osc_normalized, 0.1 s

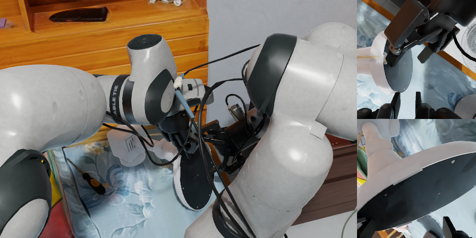R 306 -247 82, 11 82 -56, -57 -41 -71, 89. L 283 -198 161, -3 -25 -97, -86 -48 15, 24. Camera -353 52 915, 69 -25 -68, -34 -94 0

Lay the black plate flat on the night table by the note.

[-0.010, -0.005, 0.000, 0.010, -0.012, -0.002, -1.00, -0.001, 0.000, -0.003, 0.000, 0.000, 0.000, 0.45]
